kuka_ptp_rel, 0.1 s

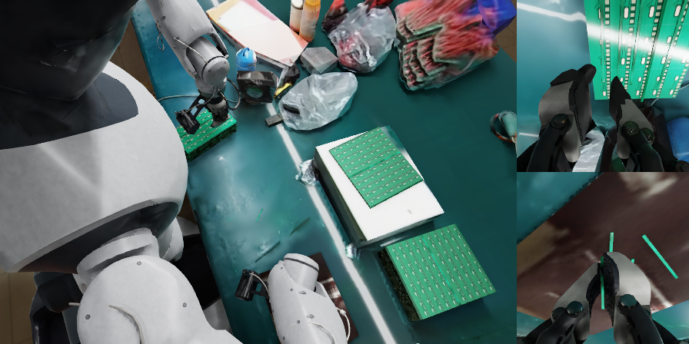R joints -2 -26 -43 -118 -87 -42 31, 223 -273 40, 1 1 -100, 73 68 1, 2. L joints -25 -44 60 -115 119 -39 10, 293 268 118, 1 0 -100, -16 99 0, 10. Camera 105 -336 968, 22 40 -89, 88 -48 0

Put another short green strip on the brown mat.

R: PTP_REL {A1 1.15, A2 -0.20, A3 -1.87, A4 0.51, A5 -0.53, A6 0.92, A7 -1.01}
R: GRIP(0.0)
L: GRIP(10.6)
